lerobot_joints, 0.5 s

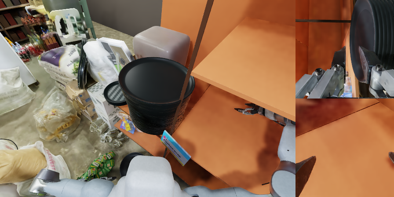R joints -73 -33 31 50 89 -27 -75, 537 -575 605, 69 42 -59, 49 -87 -5, 101. L joints 24 -9 94 -84 63 -5 -78, 167 270 75, 35 -93 -13, -8 11 -99, 19. Camera -70 2 1305, 67 4 -74, 7 -100 1
{"right_j1.pos": -73.3, "right_j2.pos": -33.3, "right_j3.pos": 30.8, "right_j4.pos": 49.8, "right_j5.pos": 88.6, "right_j6.pos": -27.1, "right_j7.pos": -75.3, "right_grip.pos": 100, "left_j1.pos": 24.1, "left_j2.pos": -9.0, "left_j3.pos": 93.6, "left_j4.pos": -84.4, "left_j5.pos": 63.0, "left_j6.pos": -5.0, "left_j7.pos": -78.3, "left_grip.pos": 19}

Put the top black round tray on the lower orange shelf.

{"right_j1.pos": -73.3, "right_j2.pos": -33.3, "right_j3.pos": 30.8, "right_j4.pos": 49.8, "right_j5.pos": 88.6, "right_j6.pos": -27.1, "right_j7.pos": -75.3, "right_grip.pos": 100, "left_j1.pos": 25.5, "left_j2.pos": -11.5, "left_j3.pos": 94.0, "left_j4.pos": -81.6, "left_j5.pos": 64.5, "left_j6.pos": -2.2, "left_j7.pos": -79.2, "left_grip.pos": 17}
